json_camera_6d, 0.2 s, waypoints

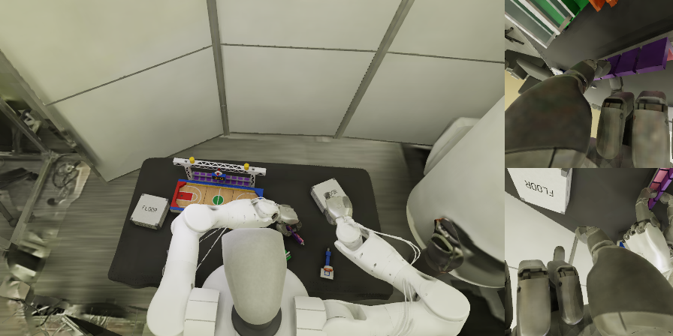R 312 150 1221, 8 5 100, -15 99 -3, 28, tips -50 -72 197, -46 -106 197, -28 -73 99, -8 -77 94, 10 -84 84. L 178 286 1329, 21 73 66, 76 -54 36, 5, tips -43 86 188, -43 98 186, -28 77 99, -7 79 94, 11 85 83. Camera 1320, 2 -54 -84
{"right": {"position": [0.312, 0.150, 1.221], "rotation": [0.985, 0.149, -0.081, -0.152, 0.988, -0.035], "gripper": 0.028, "thumb": [-0.050, -0.072, 0.197], "index": [-0.046, -0.106, 0.197], "middle": [-0.028, -0.073, 0.099], "ring": [-0.008, -0.077, 0.094], "little": [0.010, -0.084, 0.084]}, "left": {"position": [0.178, 0.286, 1.329], "rotation": [-0.614, -0.425, 0.665, 0.761, -0.542, 0.356], "gripper": 0.005, "thumb": [-0.043, 0.086, 0.188], "index": [-0.043, 0.098, 0.186], "middle": [-0.028, 0.077, 0.099], "ring": [-0.007, 0.079, 0.094], "little": [0.011, 0.085, 0.083]}}

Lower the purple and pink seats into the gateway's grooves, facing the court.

{"right": {"position": [0.312, 0.150, 1.220], "rotation": [0.985, 0.149, -0.082, -0.153, 0.988, -0.035], "gripper": 0.029, "thumb": [-0.050, -0.072, 0.197], "index": [-0.046, -0.106, 0.197], "middle": [-0.028, -0.073, 0.099], "ring": [-0.008, -0.077, 0.094], "little": [0.010, -0.085, 0.084]}, "left": {"position": [0.174, 0.267, 1.304], "rotation": [-0.622, -0.419, 0.661, 0.754, -0.550, 0.360], "gripper": 0.000, "thumb": [-0.043, 0.086, 0.188], "index": [-0.043, 0.097, 0.186], "middle": [-0.028, 0.077, 0.099], "ring": [-0.007, 0.079, 0.094], "little": [0.011, 0.085, 0.083]}}
